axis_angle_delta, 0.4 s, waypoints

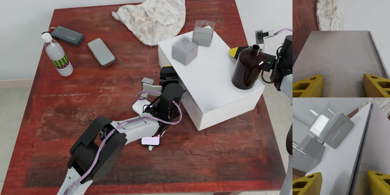R 577 -267 197, 51 85 -13, 49 -41 -76, 54. L 540 -34 137, 99 3 -11, 11 3 99, 47. Camera 4 -14 847, 51 7 -86, 3 -100 -6

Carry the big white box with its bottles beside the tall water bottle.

right position: -2.4 4.4 3.4; rotation: 0.22 -0.04 0.98 6.4; gripper: 5.3
left position: -1.3 -2.2 3.3; rotation: -0.34 -0.33 -0.88 10.7; gripper: 5.5
